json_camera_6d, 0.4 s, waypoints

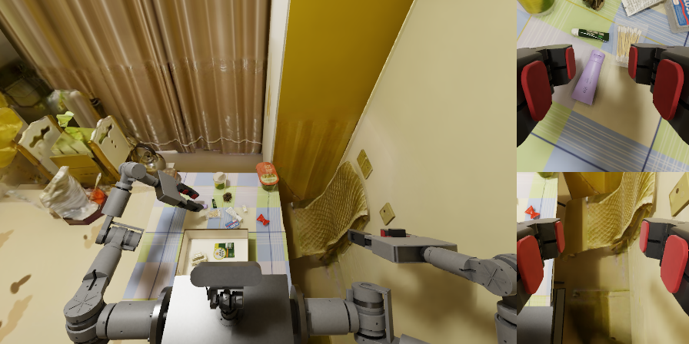R 416 237 864, -5 10 99, 100 1 5, 106. L -353 175 1328, 48 42 78, 38 69 -61, 82. Camera 1695, 3 -66 -75
{"right": {"position": [0.416, 0.237, 0.864], "rotation": [0.009, -0.995, 0.099, 0.999, 0.014, 0.045], "gripper": 0.106}, "left": {"position": [-0.353, 0.175, 1.328], "rotation": [0.791, -0.587, -0.171, 0.384, 0.695, -0.608], "gripper": 0.082}}

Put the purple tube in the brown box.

{"right": {"position": [0.417, 0.236, 0.863], "rotation": [0.009, -0.995, 0.100, 0.999, 0.013, 0.045], "gripper": 0.106}, "left": {"position": [-0.371, 0.187, 1.359], "rotation": [0.798, -0.557, -0.230, 0.330, 0.723, -0.607], "gripper": 0.106}}
